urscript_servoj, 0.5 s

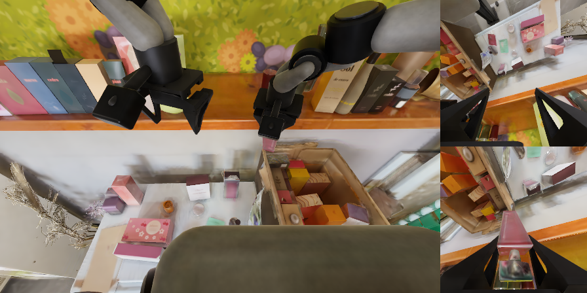R joints -101 53 -86 -116 -7 -12 -72, 414 -81 384, 17 -7 -98, 37 93 0, 49. L joints -115 64 -86 -107 -2 -77 -68, 311 141 477, 3 -1 -100, 36 93 0, 84. Torso joints 705. Base. Camera 63 60 671, 69 0 -72, 0 -100 0
servoj([-1.7559, 0.9285, -1.5016, -2.0256, -0.1298, -0.2134, -1.2493]) # right
rq_move(116) # right
servoj([-2.0022, 1.1197, -1.5063, -1.8727, -0.0326, -1.3513, -1.1789]) # left
rq_move(16) # left
set_torso([0.705])
set_base([0.000, 0.000, 0.0000])

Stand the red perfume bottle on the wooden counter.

servoj([-1.7488, 0.9706, -1.4124, -1.9259, -0.0540, -0.2434, -1.3472]) # right
rq_move(134) # right
servoj([-1.9194, 1.1713, -1.4224, -1.9981, -0.1868, -1.3219, -1.0717]) # left
